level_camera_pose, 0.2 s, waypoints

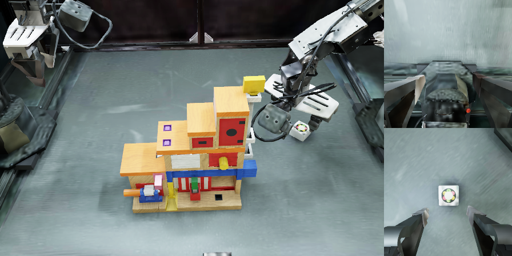R 228 528 559, 18 96 20, 72 1 -69, 57. L -305 377 559, 0 100 0, 0 0 -100, 59. Camera 586, -2 70 72, 100 3 0
R557632390518596520572501431057 L424594390500600500500500400059

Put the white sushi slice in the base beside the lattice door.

R557632390518596519572500430058
